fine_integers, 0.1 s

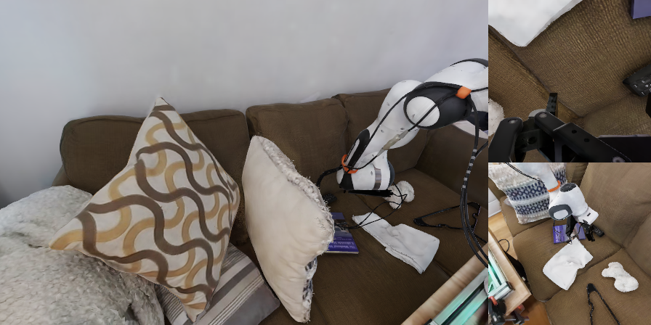R 566 -209 100, 18 -31 -93, 69 72 -11, 88. Camera 73 722 858, 69 -45 -57, -51 -86 6
56612,-20924,9972,10261,26389,-3285,8759

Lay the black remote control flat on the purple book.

58943,-15168,9458,6012,27389,-4364,8818
